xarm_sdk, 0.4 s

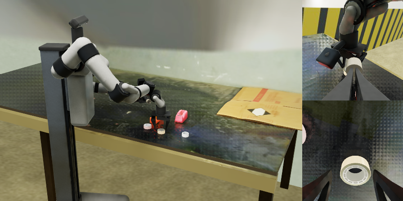R 402 63 28, -1 0 -100, 100 -1 -1, 56. L 310 194 140, 51 -86 0, -86 -51 0, 3. Camera 552 -1685 830, -11 93 -34, 99 12 0
right.set_servo_cartesian([402.3, 62.6, 27.5, -179.5, 0.3, 89.7])
right.set_gripper_position(532)
left.set_servo_cartesian([310.1, 193.8, 139.8, -23.5, -89.8, 143.9])
left.set_gripper_position(30)

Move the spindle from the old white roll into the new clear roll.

right.set_servo_cartesian([404.5, 61.9, 17.7, -179.9, 0.3, 90.0])
right.set_gripper_position(544)
left.set_servo_cartesian([310.1, 193.9, 139.9, -13.7, -89.7, 134.3])
left.set_gripper_position(0)
